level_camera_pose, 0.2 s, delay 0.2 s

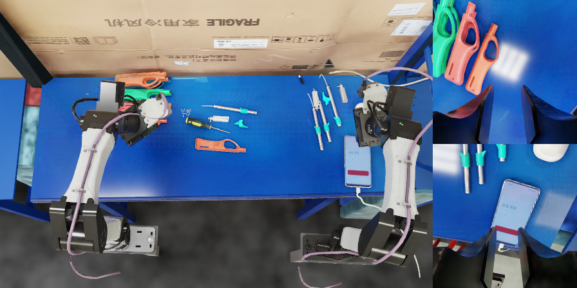R 399 1190 357, -9 92 39, 98 1 22, 27. L -208 1208 382, 43 86 28, 43 8 -90, 35. Camera 1326, 0 96 27, 100 0 0
R600797339491592539598501522027 L448802346543586528543508410035

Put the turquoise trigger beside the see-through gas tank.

R600797339491592539598501522028 L447801341543587526543506410035
